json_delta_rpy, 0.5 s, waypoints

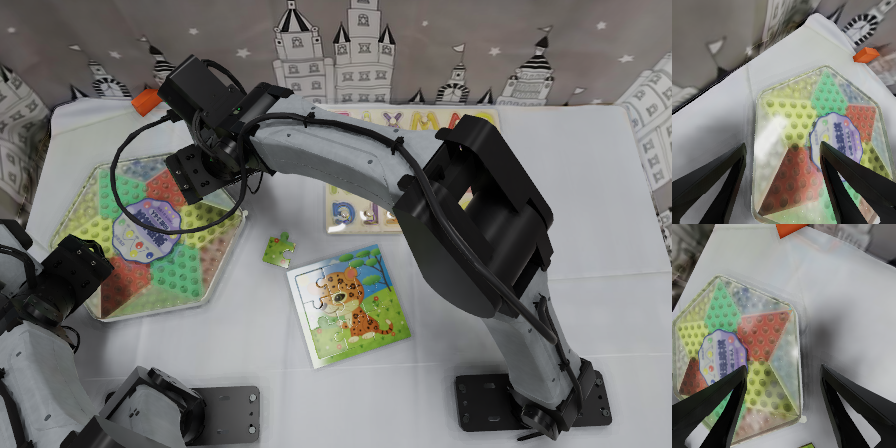R 328 204 61, 19 46 -87, 56 -78 -29, 76. L 196 379 59, 61 17 -77, 59 -75 30, 76. Camera 10 38 684, 35 -3 -94, -4 -100 1

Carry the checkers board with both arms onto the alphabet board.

{"right": {"position": {"x": -2.5, "y": 10.9, "z": -5.5}, "rotation": {"roll": 1.6, "pitch": 0.3, "yaw": 2.0}, "grip": 0.76}, "left": {"position": {"x": -0.1, "y": 0.0, "z": -0.1}, "rotation": {"roll": 0.1, "pitch": 0.1, "yaw": -0.1}, "grip": 0.76}}
